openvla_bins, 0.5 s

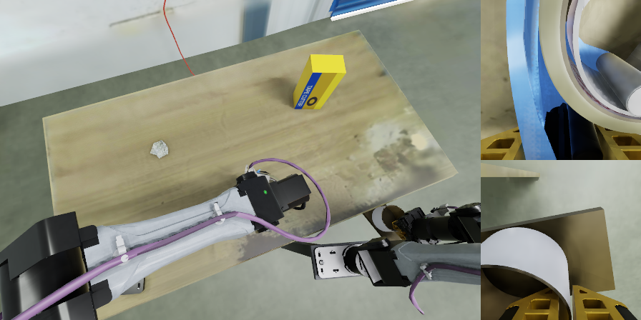R 487 213 674, -4 32 95, 40 87 -28, 5. L 20 140 558, -2 31 95, 98 19 -4, 38. Camera 610, 3 -31 -95

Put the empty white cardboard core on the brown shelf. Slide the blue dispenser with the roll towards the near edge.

128 128 128 128 128 128 75 128 129 130 126 126 129 164
